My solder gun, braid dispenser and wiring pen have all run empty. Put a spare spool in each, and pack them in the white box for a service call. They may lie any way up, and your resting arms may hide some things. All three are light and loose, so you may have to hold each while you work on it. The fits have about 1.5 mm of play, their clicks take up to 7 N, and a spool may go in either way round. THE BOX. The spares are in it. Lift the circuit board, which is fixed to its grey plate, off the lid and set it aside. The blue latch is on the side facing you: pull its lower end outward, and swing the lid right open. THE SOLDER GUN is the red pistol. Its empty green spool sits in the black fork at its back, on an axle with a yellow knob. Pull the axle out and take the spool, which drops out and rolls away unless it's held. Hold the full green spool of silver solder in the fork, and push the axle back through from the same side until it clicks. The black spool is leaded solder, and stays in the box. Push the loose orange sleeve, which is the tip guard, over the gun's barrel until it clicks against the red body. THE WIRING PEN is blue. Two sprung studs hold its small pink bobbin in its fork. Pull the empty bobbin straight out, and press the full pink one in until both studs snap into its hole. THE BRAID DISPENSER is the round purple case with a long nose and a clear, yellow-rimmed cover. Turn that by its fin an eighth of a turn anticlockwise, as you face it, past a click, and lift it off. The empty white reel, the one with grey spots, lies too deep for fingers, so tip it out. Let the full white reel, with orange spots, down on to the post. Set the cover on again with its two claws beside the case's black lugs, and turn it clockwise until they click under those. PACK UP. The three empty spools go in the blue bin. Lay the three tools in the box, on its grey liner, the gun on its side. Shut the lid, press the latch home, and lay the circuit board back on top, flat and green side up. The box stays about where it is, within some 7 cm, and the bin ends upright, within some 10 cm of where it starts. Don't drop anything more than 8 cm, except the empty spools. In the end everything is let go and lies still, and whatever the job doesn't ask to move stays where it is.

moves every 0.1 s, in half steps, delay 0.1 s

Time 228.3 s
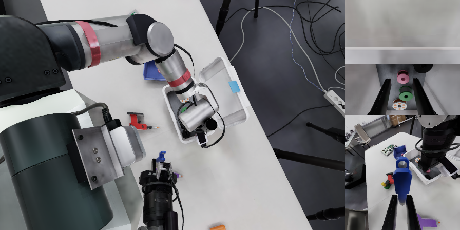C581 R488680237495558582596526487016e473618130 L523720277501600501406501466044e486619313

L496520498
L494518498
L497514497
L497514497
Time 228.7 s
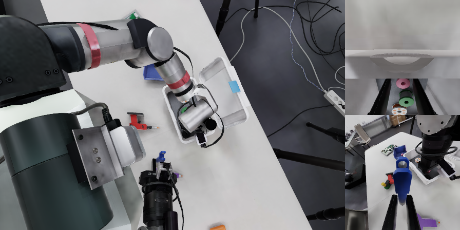C581 R488680237495558582596526487016e473618130 L523723277501600501406501467044e486620311

L494510498497502501460
L494504498497502501460
L496502498500498500471
L496502498500498500474
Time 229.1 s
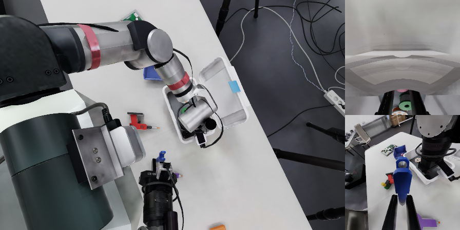C581 R488680237495558582596526487016e473618130 L523724276501600500406501467027e485621311

L496502498499500502474
L496502498499500502474
L498492499
L498482499
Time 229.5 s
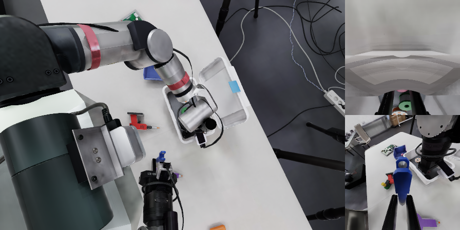C581 R488680237495558582596526487016e473618130 L522724276500600500406500467027e485620312

L501474503
L506472502
L506472500
L506472500
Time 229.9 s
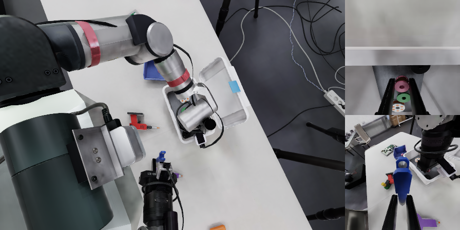C581 R488680237495558582596526487016e473618130 L521719276500600500406500467027e486618314

L506482500
L506492500
L504498500
L504498500
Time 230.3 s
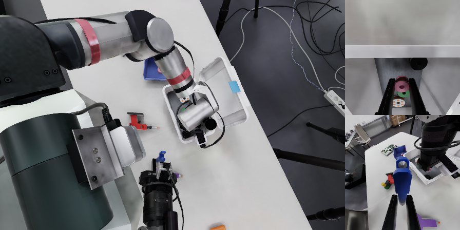C581 R488680237495558582596526487016e473618130 L522717276500600500406500467027e486617315

L504498502
hold
hold
hold
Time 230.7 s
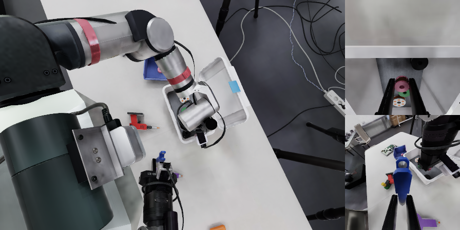C581 R488680237495558582596526487016e474618130 L522717276500600500406500467027e486617315

hold
R500496504e504502502
R501484518507502503490e522504500
R500468535517504505490e545504502
R500458541524504510490e564502503
R495450542527500514490e578498505
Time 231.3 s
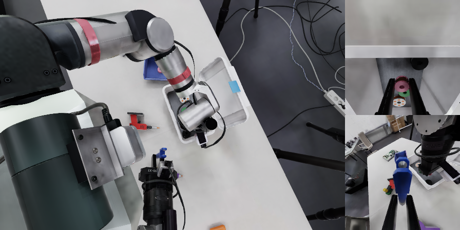C581 R488674243495548588594531488016e482618130 L522717276500600500406500467027e486617315

R494442534530500517490e588490507
R492438525528498521490e589480510
R492442509527496524490e587472511
R492444499525496524490e578468511
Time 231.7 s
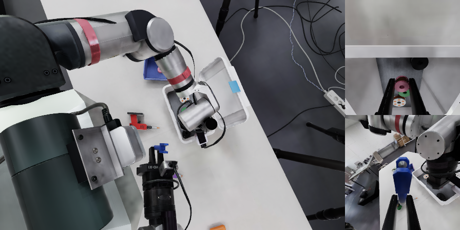C581 R487661249489527596587548496016e499615132 L522717276500600500406500467027e486617315

R494452489519494521490e565464510
R500458485515496521490e551466508
R502470486511496515490e536472507
R502482490507498509490e522484505
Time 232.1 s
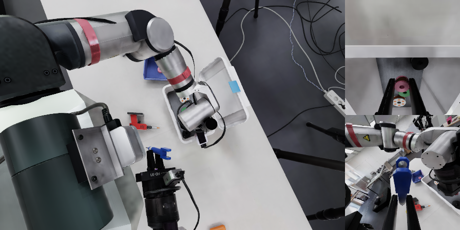C581 R486652246484513598579561505016e510609133 L522717276500600500406500467027e486617315

R502494496e508494501
hold
hold
hold
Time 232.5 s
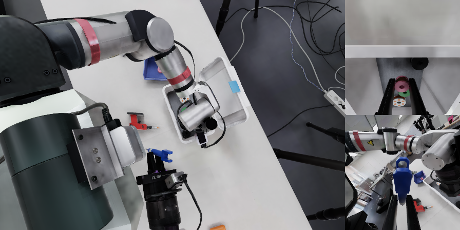C581 R487652245483511598578562506016e512607134 L522717276500600500406500467027e487616315

hold
L508488497497498501490e502496501
L524454489493494506490e507486505
L544416479485490511490e514476508
L553392468476490511490e515468511
L546394469475494509490e512470512
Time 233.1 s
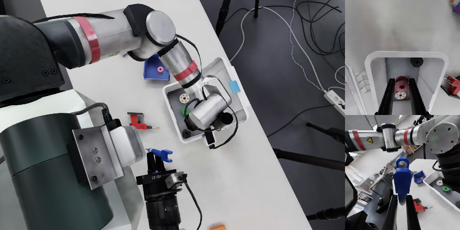C581 R486652245483511598578562506016e512607134 L528705273494599491408491463027e488614316

L529424478482498506490e508480508
L512468492492498503490e504492502
L501494498
hold
